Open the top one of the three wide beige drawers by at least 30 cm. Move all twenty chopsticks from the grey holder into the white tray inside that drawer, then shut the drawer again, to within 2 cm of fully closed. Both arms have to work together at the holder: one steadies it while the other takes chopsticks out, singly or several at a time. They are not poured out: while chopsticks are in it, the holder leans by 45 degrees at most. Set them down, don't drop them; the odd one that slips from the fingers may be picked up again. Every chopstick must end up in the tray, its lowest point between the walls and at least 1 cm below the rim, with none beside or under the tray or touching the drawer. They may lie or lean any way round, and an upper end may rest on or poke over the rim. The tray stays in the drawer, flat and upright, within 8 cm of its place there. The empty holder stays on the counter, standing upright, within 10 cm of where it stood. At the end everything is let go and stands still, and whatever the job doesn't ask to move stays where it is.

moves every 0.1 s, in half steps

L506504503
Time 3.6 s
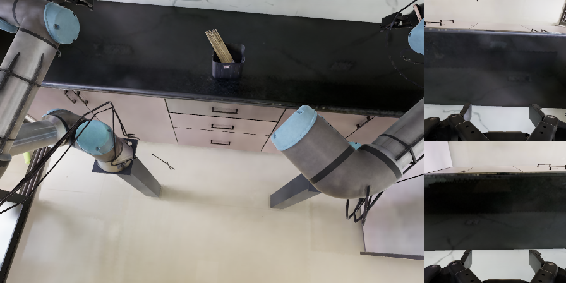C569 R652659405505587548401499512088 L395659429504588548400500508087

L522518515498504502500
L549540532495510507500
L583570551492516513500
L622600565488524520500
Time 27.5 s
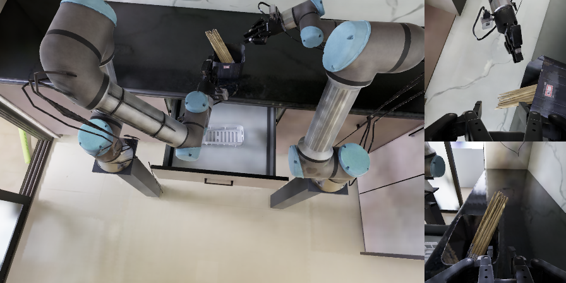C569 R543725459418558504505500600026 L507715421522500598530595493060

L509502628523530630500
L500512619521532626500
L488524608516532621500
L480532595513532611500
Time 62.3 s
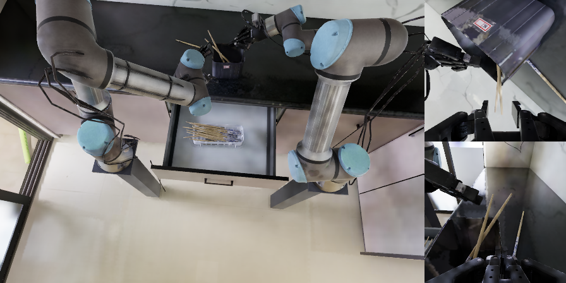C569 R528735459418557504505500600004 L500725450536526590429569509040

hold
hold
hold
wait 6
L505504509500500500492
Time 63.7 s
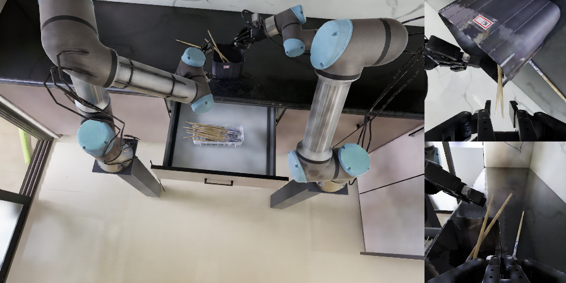C569 R528735459418557504505500600004 L502726453536525590429570509032

L517514534
L514514530
L511512525
L511510523
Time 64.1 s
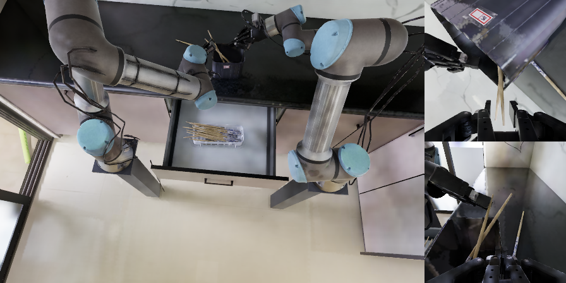C569 R528735459418557504505500600004 L504727456536525590429570509032

L509508521
L509508521
L509506521
L507506519
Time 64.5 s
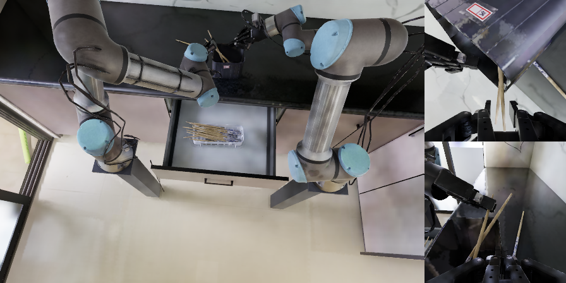C569 R528735459418557504505500600004 L505728458536525590429570509032

L506506517
L506506515
L506506515
L504506514
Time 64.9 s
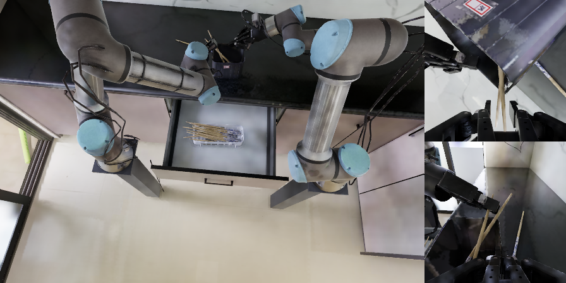C569 R528735459418557504505500600004 L505728460536525590429570509032

L504504512
L504504512
L503504510
L503504510
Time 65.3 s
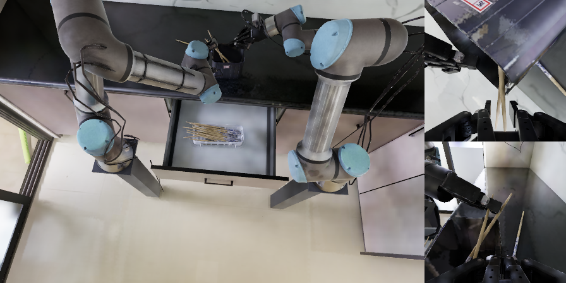C569 R528735459418557504505500600004 L506729461536525590429570509032

L503504510
L503504510
L503504510
L503504510
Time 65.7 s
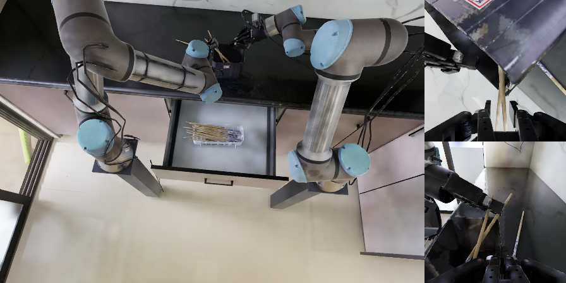C569 R528735459418557504505500600004 L506729462536525590429570509032

L503504508
L503504508
L503504508
L503504508
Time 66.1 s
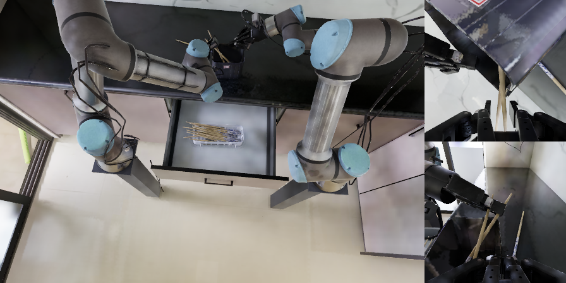C569 R528735459418557504505500600004 L507729463536525590429570509032

L501502506
L501502506
hold
hold
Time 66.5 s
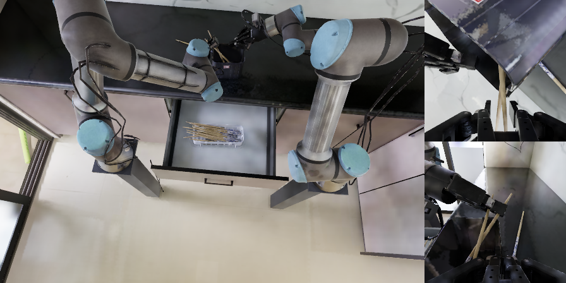C569 R528735459418557504505500600004 L507729464536525590429570509032

hold
hold
hold
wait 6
L500500498500500500468
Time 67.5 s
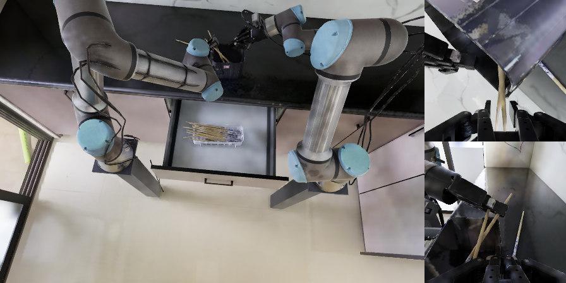C569 R528735459418557504505500600004 L507730464536526590429570509032

L500500498500500500468
L500500498500500500468
hold
L500500500500500500481
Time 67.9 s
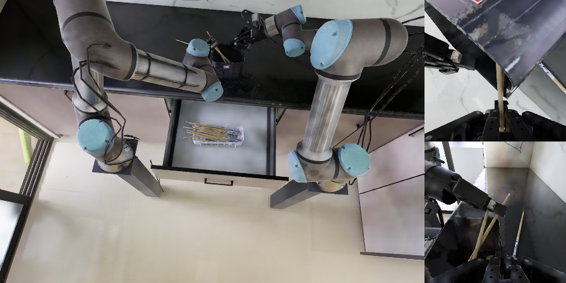C569 R528735459418557504505500600004 L507730464536525590429570509005

L498500500500500500495
L498500500500500500495
L498500500500500500495
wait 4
L494488503
L491478505498500498495
L487468506
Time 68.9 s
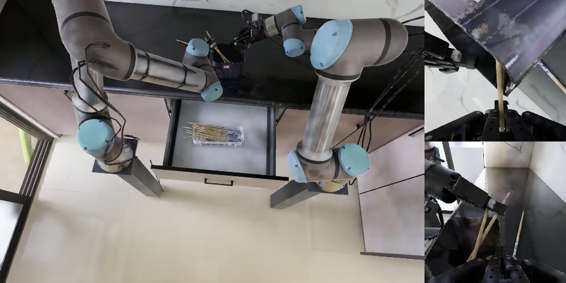C569 R528735459418557504505500600004 L506729464536526590429570509005

L483460508497500494495
L485456508497500494495
L480458513494500489495
L474462516492500487495
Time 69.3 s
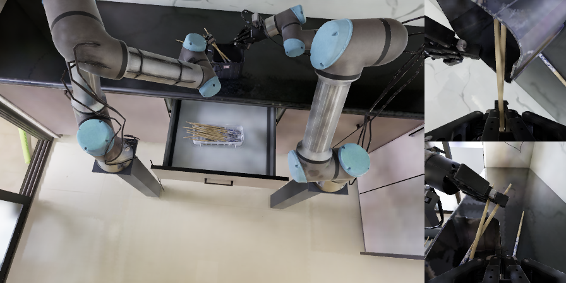C569 R528735459418557504505500600004 L504724465537526589430571508005

L468466518490500483495
L466470519487500481495
L464472519487500481495
L464476519487500481495
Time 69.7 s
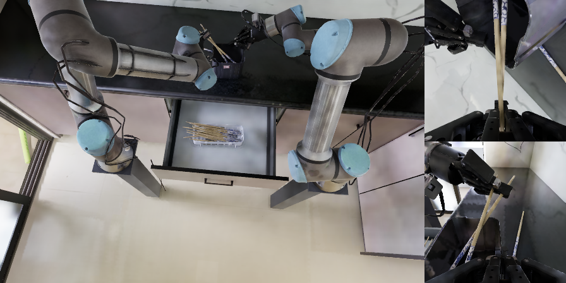C569 R528735459418557504505500600004 L500721467539528588435576504005

L464476519487500481495
L464476519485500480495
L464474519485500478495
L464474519485500478495
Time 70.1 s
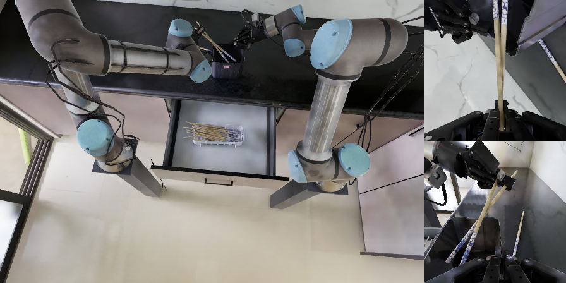C569 R528735459418557504505500600004 L496718469541530586442581499005

L466474517485500480495
L474478514490500483495
L474478514487500481495
L472476516487500480495
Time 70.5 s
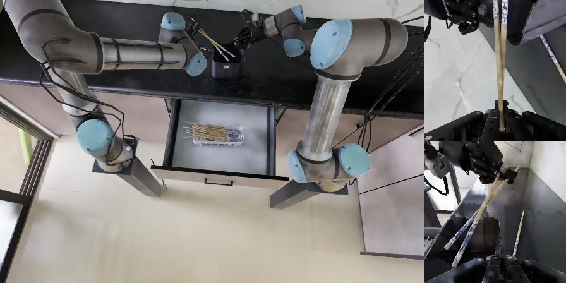C569 R528735459418557504505500600004 L492716470543532584448585495005

L470474516485500476495
L468472516482500474495
L470468516480500468495
L472464516475500465495
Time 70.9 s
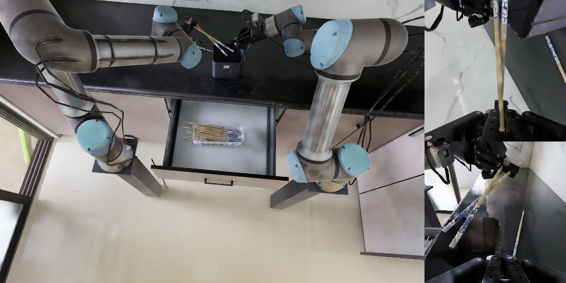C569 R528735459418557504505500600004 L488714472546533582456589489005

L476464513477500467495
L483468512473500461495
L489474510470500456495
L493480507475500465495
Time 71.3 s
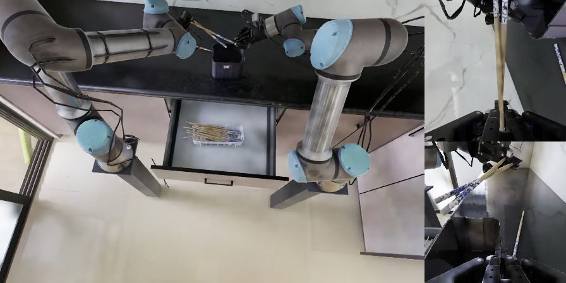C569 R528735459418557504505500600004 L486710473552534578472593478005

L497486504482500474495
L498490502490500485495
L500492502495500493495
L500494502
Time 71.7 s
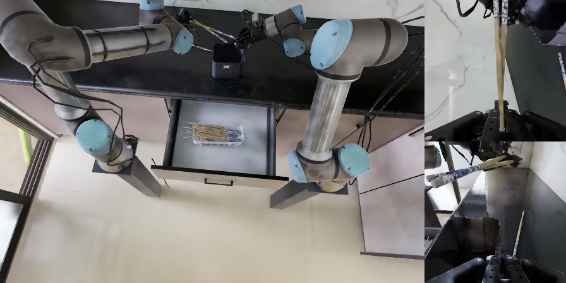C569 R528735459418557504505500600004 L485709474555535576479594472005

L500494502
L500496502
hold
hold
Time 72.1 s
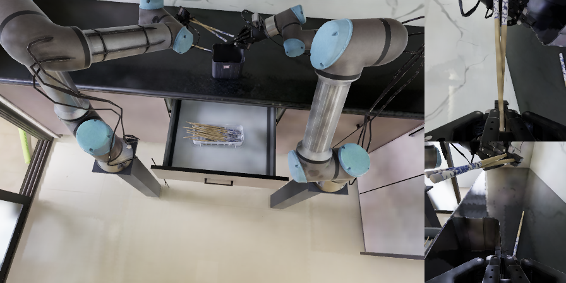C569 R528735459418557504505500600004 L485709474555535576480594472005

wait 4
L505504495
L518510482506500499495
L533522457510498499495
L547534429516498498495
L557544400520496497495
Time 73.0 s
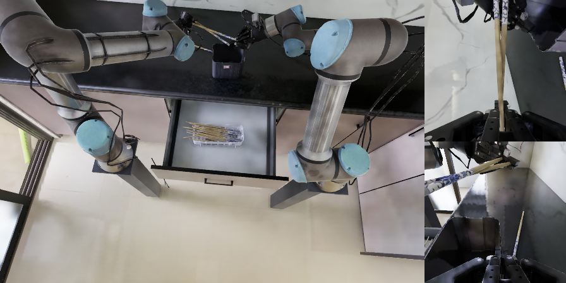C569 R528735459418557504505500600004 L489711470555531578480595476005

L558550373524494495495
L549554350527494490495
L531554335527492488495
L507554328526492484495
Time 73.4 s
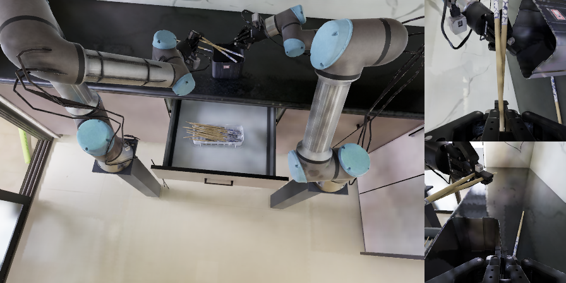C569 R528735459418557504505500600004 L495716456553523581483597484005

L484552331524490481495
L461548342519490479495
L445544362515490480495
L436538385510492481495
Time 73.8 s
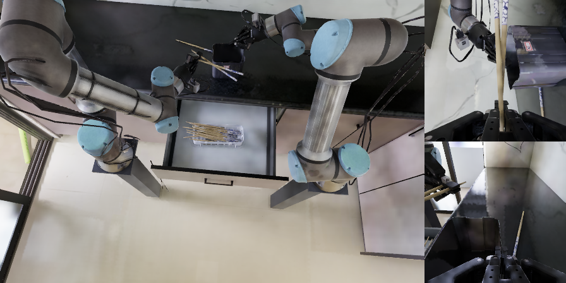C569 R528735459418557504505500600004 L492722434551509586492599494005

L440532411506494483495
L449524438504496487495
L465516462503496492495
L479510479
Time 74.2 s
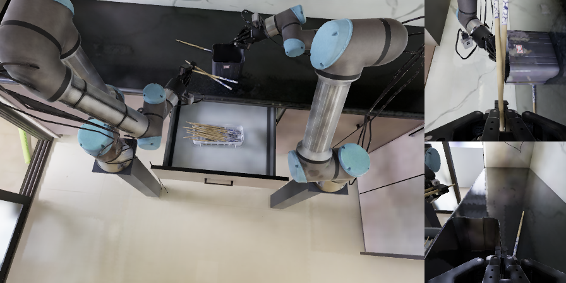C569 R528735459418557504505500600004 L486725426550504587498600496005

L489504489
L495502495
L498502498
hold
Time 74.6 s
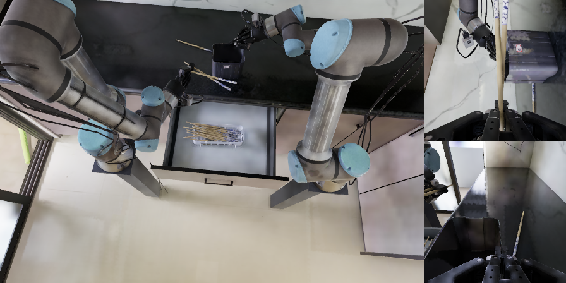C569 R528735459418557504505500600004 L485726424549503587499600497005

hold
L502502498
L505502495502496500495
L513502490504492499495
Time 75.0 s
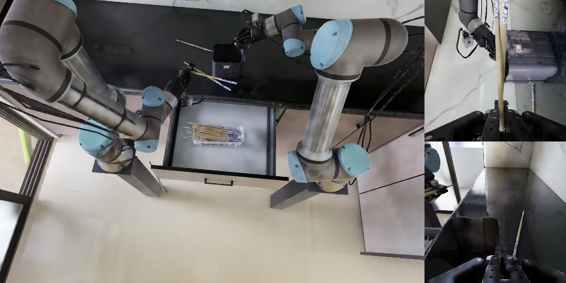C569 R528735459418557504505500600004 L485726424548503587499600497005

L518504485506486497495
L525510475508478497495
L527520462505472495495
L527536448504466497495
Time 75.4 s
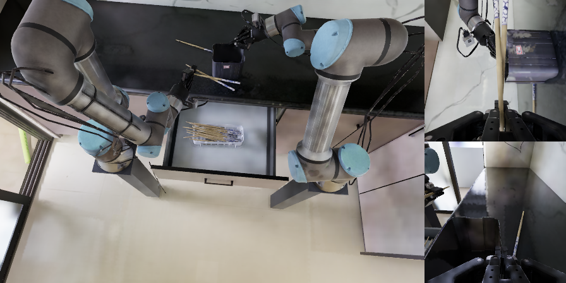C569 R528735459418557504505500600004 L488727422541500591500600500005

L523556430498462498495
L517578413492460501495
L510602396486460502495
L502624379478460505495
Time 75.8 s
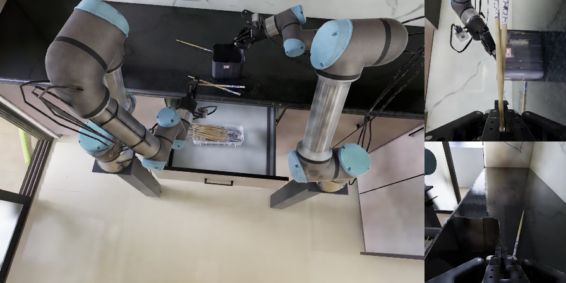C569 R528735459418557504505500600004 L490735412526502597501600498005

L495644368471462508495
L487656358465464513495
L481660355464470515495
L477656358462474517495
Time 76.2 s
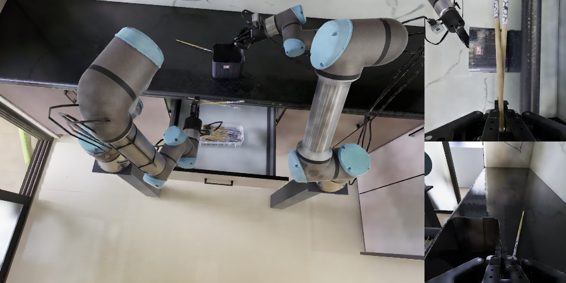C569 R528735459418557504505500600004 L489752396511515598498599486005

L474644368464480517495
L477622388470484514495
L482590414477490511495
L488560443485494506495
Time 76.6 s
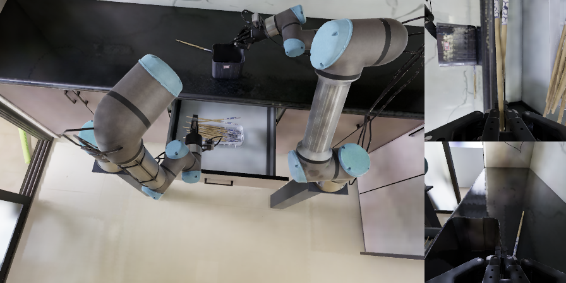C569 R528735459418557504505500600004 L486767383502528596493596473005

L494534467490496503495
L498518482
L499508492
L501504496
